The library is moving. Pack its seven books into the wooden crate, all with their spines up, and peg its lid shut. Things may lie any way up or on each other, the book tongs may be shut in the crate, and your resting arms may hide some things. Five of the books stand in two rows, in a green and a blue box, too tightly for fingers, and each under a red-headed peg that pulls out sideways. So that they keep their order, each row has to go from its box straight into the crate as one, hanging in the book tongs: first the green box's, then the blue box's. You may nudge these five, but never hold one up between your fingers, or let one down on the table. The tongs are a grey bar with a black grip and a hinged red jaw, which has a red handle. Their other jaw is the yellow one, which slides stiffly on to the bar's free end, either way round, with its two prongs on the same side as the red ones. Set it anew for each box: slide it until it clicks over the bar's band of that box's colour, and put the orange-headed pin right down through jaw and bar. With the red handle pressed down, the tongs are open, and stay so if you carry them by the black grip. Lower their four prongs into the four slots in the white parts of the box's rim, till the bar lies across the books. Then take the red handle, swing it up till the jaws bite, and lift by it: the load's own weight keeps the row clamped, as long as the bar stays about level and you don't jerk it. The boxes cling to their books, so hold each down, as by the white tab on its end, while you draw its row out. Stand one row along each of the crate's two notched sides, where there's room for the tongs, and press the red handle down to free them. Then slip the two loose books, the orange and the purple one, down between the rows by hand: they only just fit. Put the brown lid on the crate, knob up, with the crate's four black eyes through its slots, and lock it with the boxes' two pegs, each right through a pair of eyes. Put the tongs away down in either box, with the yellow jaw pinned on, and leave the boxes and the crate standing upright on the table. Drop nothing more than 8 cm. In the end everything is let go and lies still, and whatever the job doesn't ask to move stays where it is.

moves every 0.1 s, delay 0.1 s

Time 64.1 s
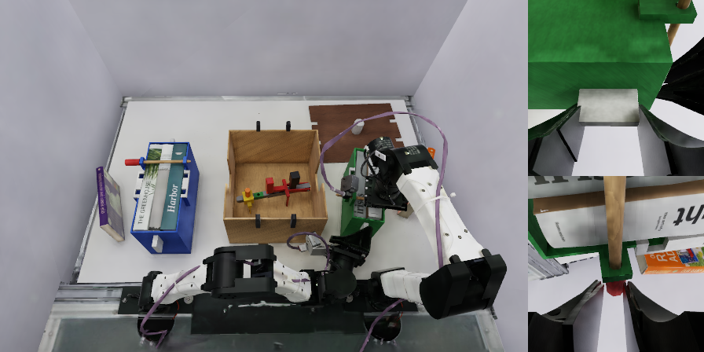C559 R591693343521597514517482597018 L570704332534500594498400500050

R500500500500500500483 L496529501500499513490
R500500500500500500483 L496529501500499513490
L496529501500499513490
L496529501500499513490
L497529501500499513490
L496529501500499513490
L497529500500499513490
L497529500500499513490
L496529501500499513490
L496529501500499513490
R505500499 L496529501500499513490
R509500498 L496529501500499513490
R514500497 L496529501500499513490
R515500497 L496529500500499513490
R516500498 L496529501500499513490
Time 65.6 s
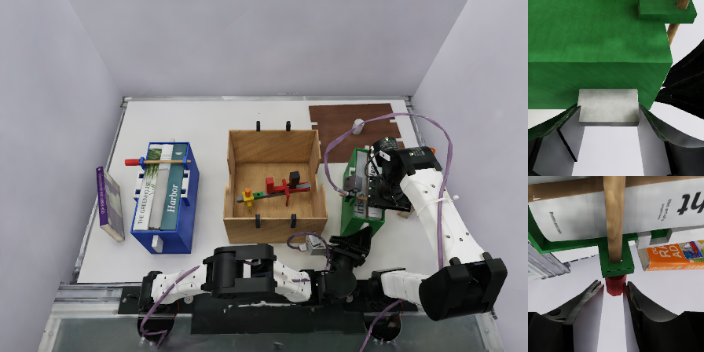C559 R594693342522597515520481596018 L570704332534500594498400500050

R515500498 L496529501500499513490
R515501498 L496529500500499512490
R515501499 L496529500500499512490
R510501499 L496529501501499512490
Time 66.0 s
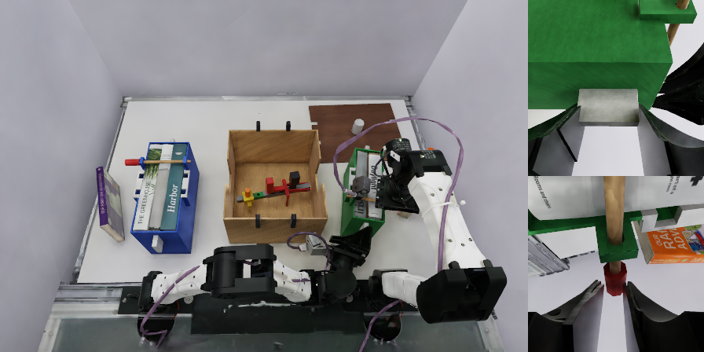C559 R599693341521597515520481596018 L570704332534500594498400500050

R509500500499497500490 L496529501500499512490
R508500500499497500490 L496529501500499512490
R510500500 L496529501500499512490
R509501500499497501490 L496529500500499512490
